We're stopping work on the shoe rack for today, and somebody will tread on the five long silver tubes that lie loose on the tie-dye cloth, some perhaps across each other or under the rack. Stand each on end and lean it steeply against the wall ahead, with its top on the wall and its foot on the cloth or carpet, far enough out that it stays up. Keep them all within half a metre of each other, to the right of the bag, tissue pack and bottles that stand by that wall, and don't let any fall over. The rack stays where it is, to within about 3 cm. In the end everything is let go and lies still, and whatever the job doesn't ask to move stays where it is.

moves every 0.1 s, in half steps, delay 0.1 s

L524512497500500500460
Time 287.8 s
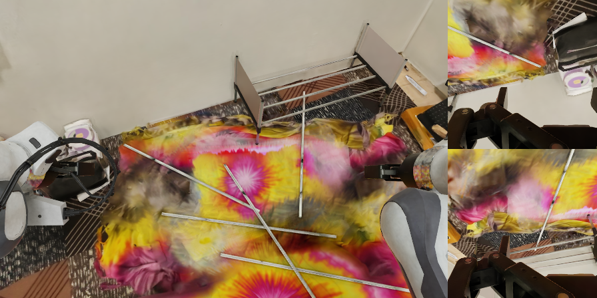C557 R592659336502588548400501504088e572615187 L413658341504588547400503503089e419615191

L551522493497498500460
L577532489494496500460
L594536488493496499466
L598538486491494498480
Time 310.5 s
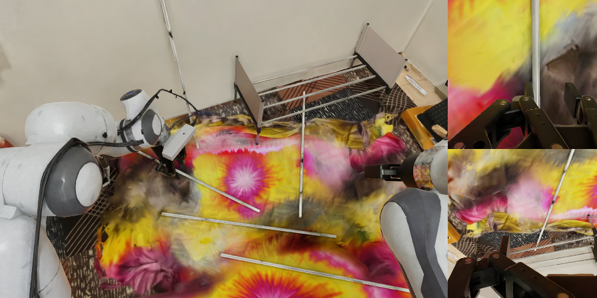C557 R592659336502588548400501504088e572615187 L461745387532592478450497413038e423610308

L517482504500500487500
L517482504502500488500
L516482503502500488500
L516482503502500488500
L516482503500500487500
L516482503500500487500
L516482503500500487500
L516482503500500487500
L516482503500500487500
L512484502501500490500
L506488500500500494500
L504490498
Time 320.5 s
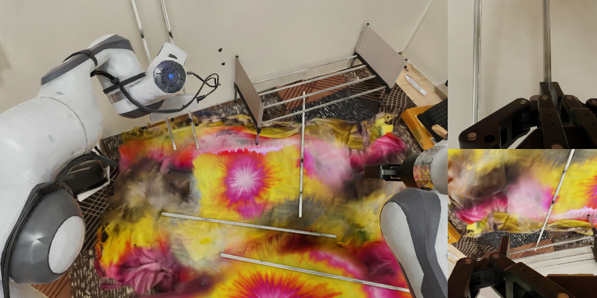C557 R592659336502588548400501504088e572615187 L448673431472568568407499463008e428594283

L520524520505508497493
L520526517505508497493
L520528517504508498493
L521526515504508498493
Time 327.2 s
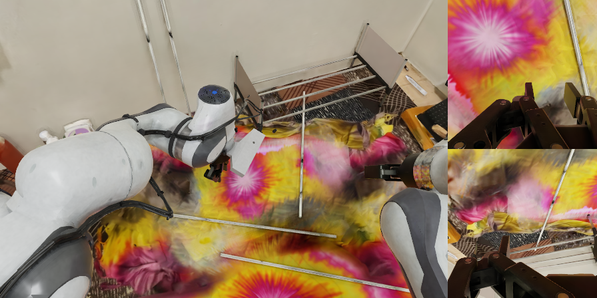C557 R592659336502588548400501504088e572615187 L498711363506600499456502410038e435592275

L543544424485480474500
L542548426486480473500
L543552424486478470500
L538548430488482471500
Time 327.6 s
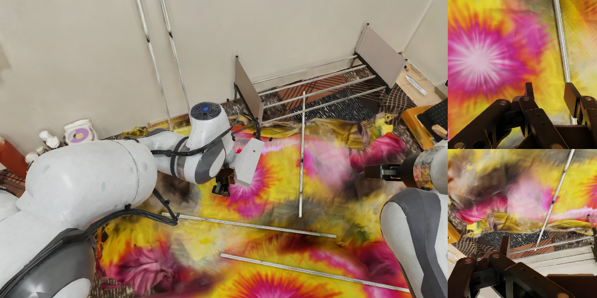C557 R592659336502588548400501504088e572615187 L504717356517598495467501406038e436592275

L535554430491484471500
L536558433492484472500
L536560433494486474500
L524544447497492482500
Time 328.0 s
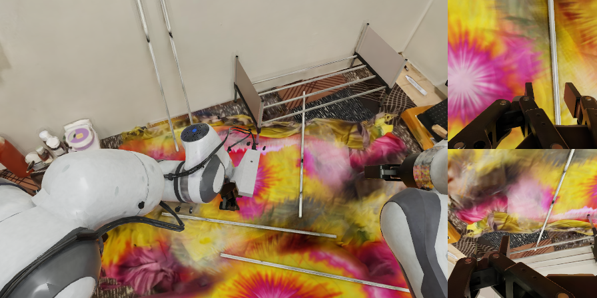C557 R592659336502588548400501504088e572615187 L510726349532595493479500402038e438593277

L518540457498496487500
L513534466498498490500
L513532469499500492500
L512530471499502492500
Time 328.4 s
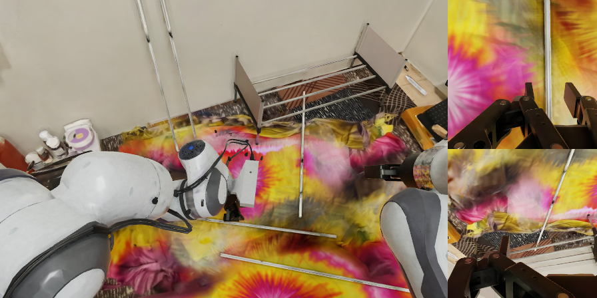C557 R592659336502588548400501504088e572615187 L513734344537593494484500401038e440595281

L510526472501502493500
L509520474501502493500
L508516475501502493500
L506512474501502493500
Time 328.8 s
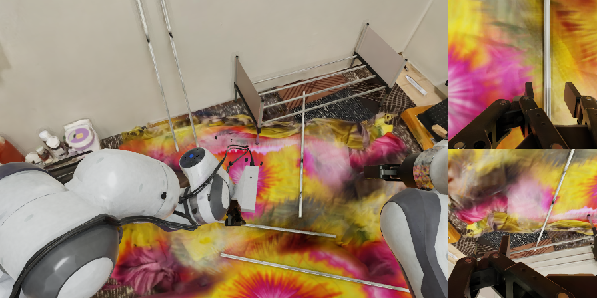C557 R592659336502588548400501504088e572615187 L514739343539592494485500401038e441596284

L505512475500502494500
L505512475500502494500
L505506478
L504502480501504496500
